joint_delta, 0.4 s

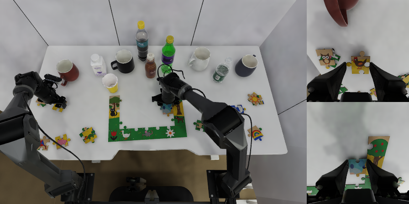R joints 33 121 -89 -3 62 33, 347 -83 16, 1 -2 -100, 5 -100 2, 48. L joints 20 109 -76 0 60 39, 346 431 36, 0 0 -100, -33 -95 0, 63. Camera 0 -8 850, 39 -1 -92, -1 -100 0

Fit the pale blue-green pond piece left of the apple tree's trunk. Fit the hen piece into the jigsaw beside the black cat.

R500500500500500500510 L500500500500500500494
